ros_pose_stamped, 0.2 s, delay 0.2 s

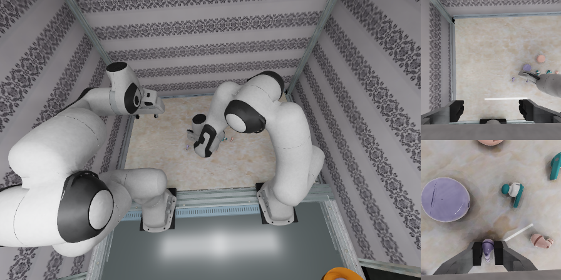R 319 59 16, 0 0 -100, -49 -87 0, 15. L 333 309 328, 2 1 -100, -2 -100 -1, 78. Camera -191 -2 981, 49 1 -87, -5 -100 -5
right_pose: {position: {x: 0.3186, y: 0.0590, z: 0.0161}, orientation: {x: -0.967, y: 0.254, z: 0.002, w: 0.001}}
right_gripper: {position: 0.0151}
left_pose: {position: {x: 0.3333, y: 0.3086, z: 0.3281}, orientation: {x: -1.000, y: 0.012, z: -0.010, w: 0.006}}
left_gripper: {position: 0.0779}

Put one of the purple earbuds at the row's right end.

right_pose: {position: {x: 0.3165, y: 0.0374, z: 0.0525}, orientation: {x: -0.970, y: 0.242, z: 0.002, w: -0.001}}
right_gripper: {position: 0.0114}
